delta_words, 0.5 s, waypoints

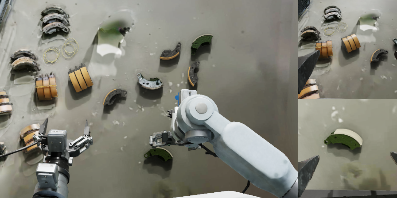R 64 1244 67, -15 97 -21, 99 15 -4, 101. L -214 1112 137, 2 58 81, 100 1 -3, 101. Camera 1331, 0 99 17, 100 0 0

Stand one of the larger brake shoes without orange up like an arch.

R left 32 down 50 near 22 tipnear 24 cw 3 tipright 6
